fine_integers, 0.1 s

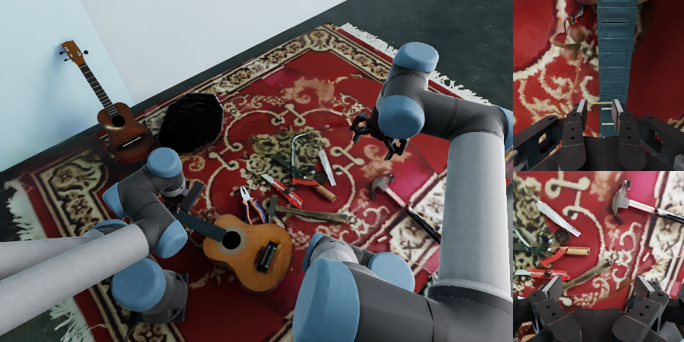R 324 -310 317, -4 -1 -100, -65 -76 3, 85. L 264 273 113, 6 14 -99, -90 44 1, 29. Camera -144 8 968, 53 0 -85, -2 -100 -2
32412,-31022,31724,29262,-10848,-506,8497,26358,27326,11304,-15911,25586,1279,2927

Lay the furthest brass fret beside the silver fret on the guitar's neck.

32411,-31022,31721,29262,-10848,-507,8499,25053,28313,9911,-16021,25481,1335,21
